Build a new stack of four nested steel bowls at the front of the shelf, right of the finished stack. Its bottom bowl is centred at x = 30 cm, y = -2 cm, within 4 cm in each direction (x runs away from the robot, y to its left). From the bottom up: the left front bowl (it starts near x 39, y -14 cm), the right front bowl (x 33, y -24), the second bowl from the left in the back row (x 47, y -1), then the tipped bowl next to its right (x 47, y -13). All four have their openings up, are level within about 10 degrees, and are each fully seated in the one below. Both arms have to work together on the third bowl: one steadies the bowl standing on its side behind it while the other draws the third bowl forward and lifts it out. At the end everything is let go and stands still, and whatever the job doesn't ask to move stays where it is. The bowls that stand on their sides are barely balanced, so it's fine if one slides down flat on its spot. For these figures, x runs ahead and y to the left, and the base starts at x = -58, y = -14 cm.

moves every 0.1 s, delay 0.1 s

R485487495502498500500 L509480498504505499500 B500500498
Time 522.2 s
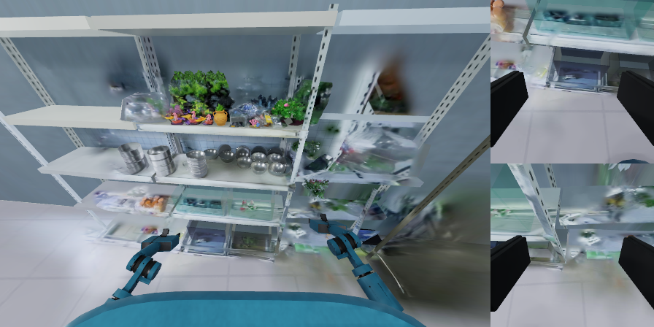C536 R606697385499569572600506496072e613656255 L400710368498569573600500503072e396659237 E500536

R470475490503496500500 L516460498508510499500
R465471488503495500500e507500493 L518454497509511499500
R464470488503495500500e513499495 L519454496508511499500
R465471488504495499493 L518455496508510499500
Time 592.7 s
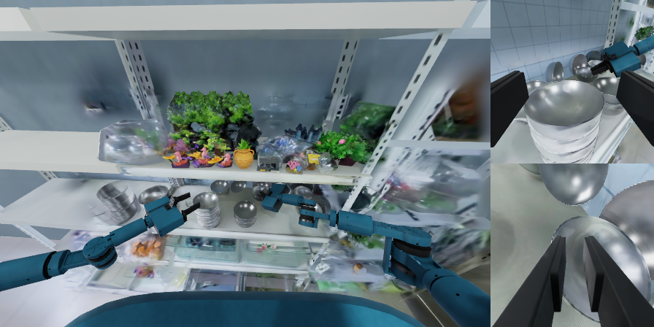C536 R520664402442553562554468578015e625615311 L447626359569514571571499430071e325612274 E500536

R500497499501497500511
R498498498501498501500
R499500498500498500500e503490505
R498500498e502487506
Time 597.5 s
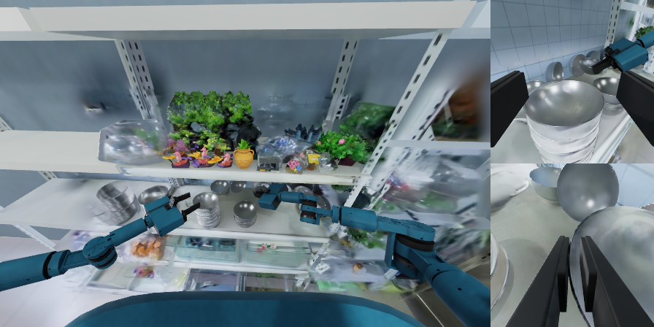C536 R514657397435551557560488579008e627612313 L447626359569514571571499430071e325612274 E500536

hold
hold
R495493493
R490486485
R487484482
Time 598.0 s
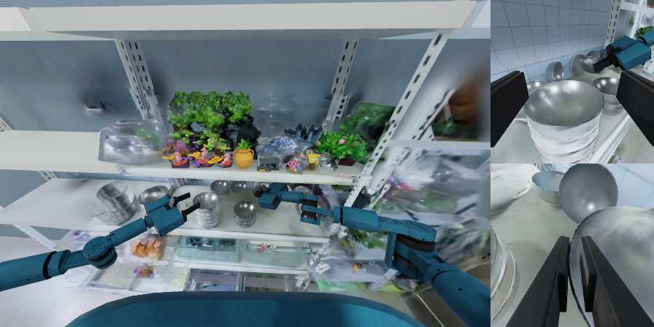C536 R513655395436552557560487579008e627612313 L447626359569514571571499430071e325612274 E500536

R487485482
R487484482e494509496
R487484482e493511495
R488488484
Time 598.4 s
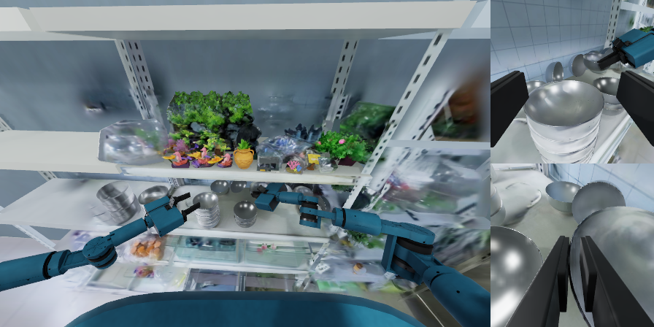C536 R508648387436552557560487579008e625614312 L447626359569514571571499430071e325612274 E500536

R491492488
R492493490
R493494491
R493495490
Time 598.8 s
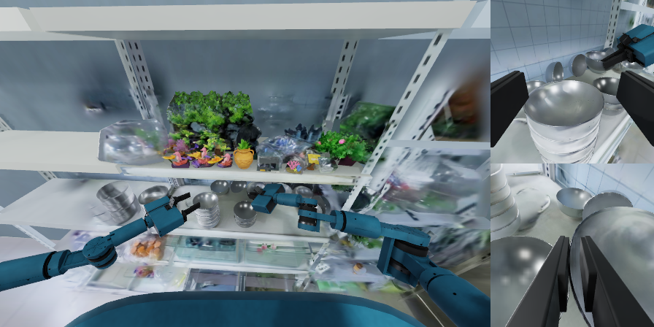C536 R505645383436552557560487579008e623616311 L447626359569514571571499430071e325612274 E500536

R492497489499500500493
R491497488e490509496
R493497490499500499493e490510495
R492498489
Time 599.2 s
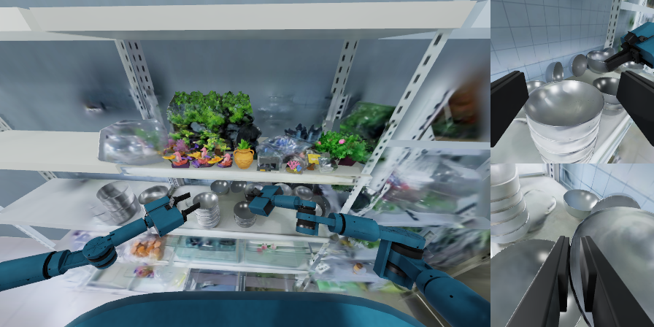C536 R502645378437553556560488579008e620619310 L447626359569514571571499430071e325612274 E500536

R491499488
R491499488
R492500489499500500493
R492500489
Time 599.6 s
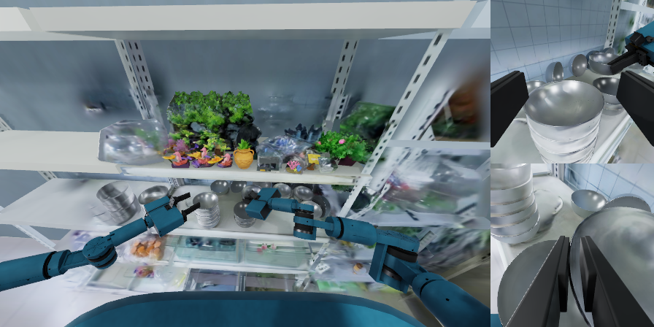C536 R499644374437553556560488579008e617621309 L447626359569514571571499430071e325612274 E500536

R492500489499500499493
R492501488
R492500489e491509494
R492501489e490510494
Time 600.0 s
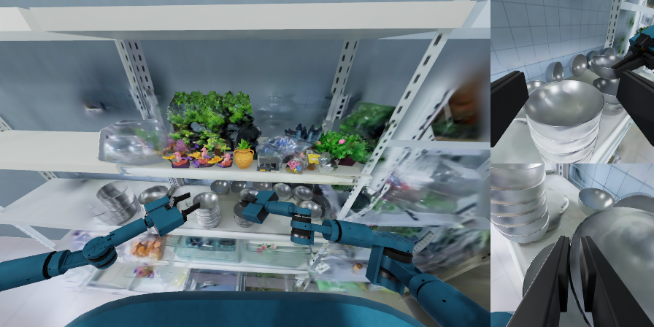C536 R495645369438555556560489579008e614623309 L447626359569514571571499430071e325612274 E500536

R492501489499499500493
R493501490
R493504490
R493507490
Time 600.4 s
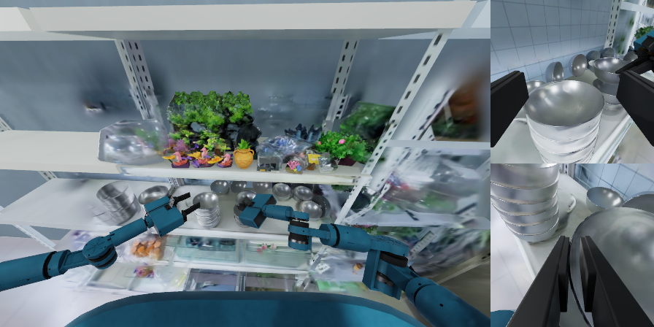C536 R492645364437555555560489580008e611625307 L447626359569514571571499430071e325612274 E500536

R496505494
R497506497
R497510497499500499493
R498512497
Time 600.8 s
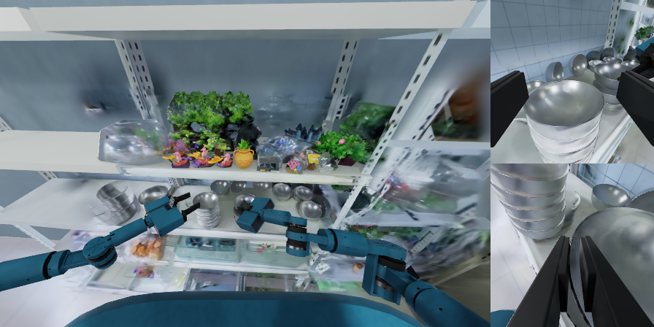C536 R491648363437555555559489580008e610628305 L447626359569514571571499430071e325612274 E500536

R498510497e496510491
R499508498e497509491
R499506499
R500502500501500500520
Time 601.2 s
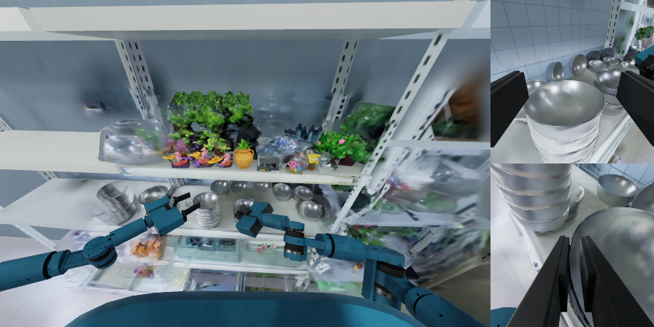C536 R490653361437556554559490580008e609631303 L447626359569514571571499430071e325612274 E500536

R500500500501500500520
R500500500500500500512
hold
hold
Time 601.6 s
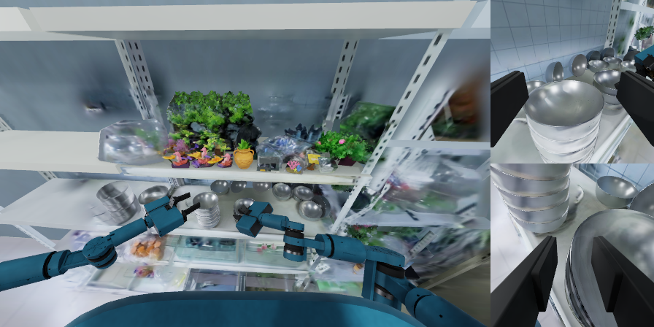C536 R490653362437556554559489580027e609630303 L447626359569514571571499430071e325612274 E500536

hold
R502487499
R504475498
R507473494502500502506
R511475490504500504506
R515478486504500505510
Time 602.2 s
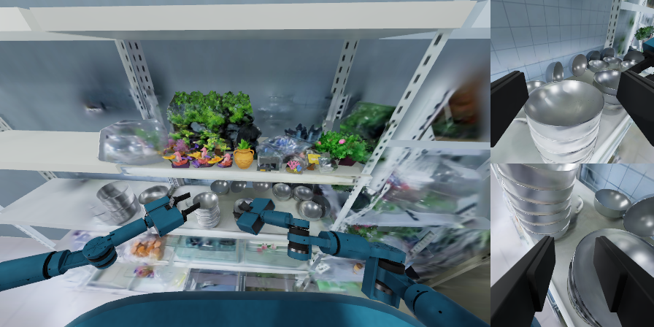C536 R492642358435552555559488580033e611630303 L447626359569514571571499430071e325612274 E500536

R518479485504500506507
R511489491502500504500
R503499498e501505494
hold
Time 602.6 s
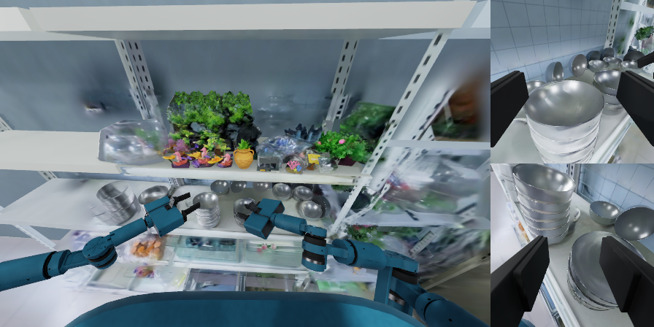C536 R497637355433547557560489579040e616632299 L447626359569514571571499430071e325612274 E500536

hold
hold
hold
hold
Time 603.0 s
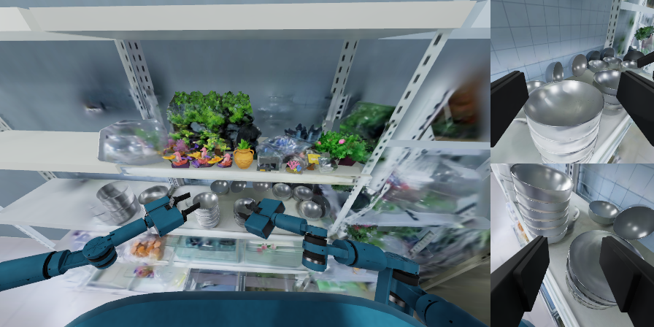C536 R497637355433547558560489579040e616633299 L447626359569514571571499430071e325612274 E500536

hold
hold
hold
hold
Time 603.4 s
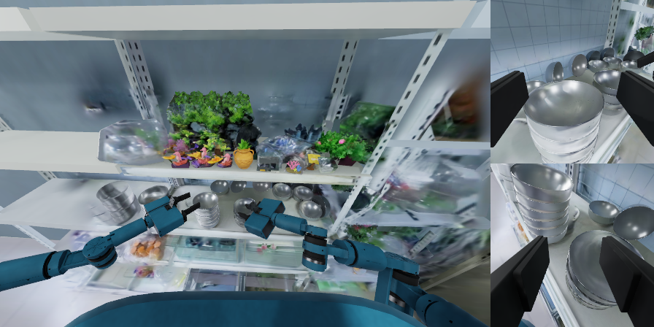C536 R497637355433547558560489579040e616633299 L447626359569514571571499430071e325612274 E500536

hold
hold
hold
hold
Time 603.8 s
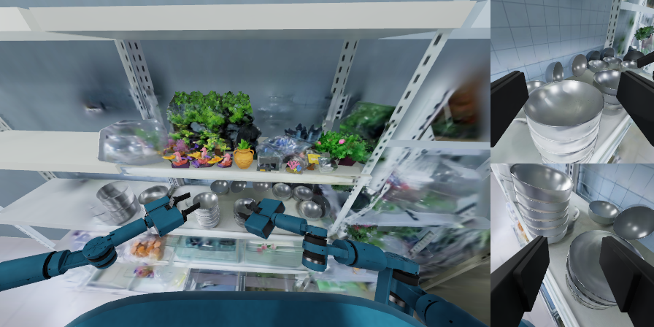C536 R497637355433547558560489579040e616633299 L447626359569514571571499430071e325612274 E500536

hold
hold
hold
hold
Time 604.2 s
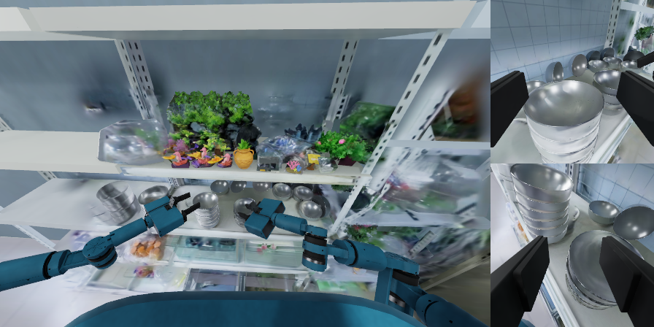C536 R498637355433547558560489579040e616633299 L447626359569514571571499430071e325612274 E500536

done
